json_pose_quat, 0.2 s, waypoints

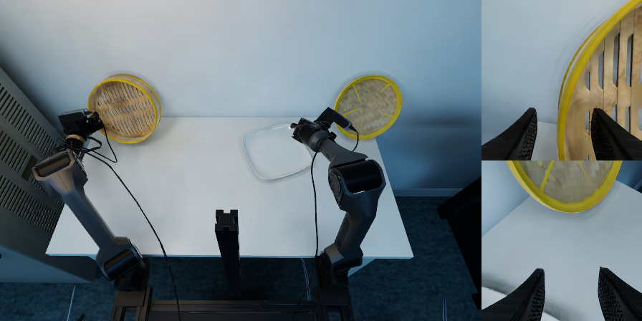R 428 -332 148, 50 -52 -69, -76 -65 -6, 41. L 537 540 144, 98 3 -19, 6 -99 14, 41. Camera -194 -36 920, 55 1 -83, -1 -100 -1
{"right": {"position": [0.428, -0.332, 0.148], "rotation": [0.140, 0.829, -0.396, 0.370], "gripper": 0.041}, "left": {"position": [0.537, 0.540, 0.144], "rotation": [0.037, 0.769, 0.067, 0.634], "gripper": 0.041}}

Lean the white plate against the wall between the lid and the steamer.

{"right": {"position": [0.398, -0.311, 0.128], "rotation": [0.027, 0.829, -0.441, 0.343], "gripper": 0.037}, "left": {"position": [0.477, 0.541, 0.154], "rotation": [0.029, 0.799, 0.060, 0.597], "gripper": 0.042}}
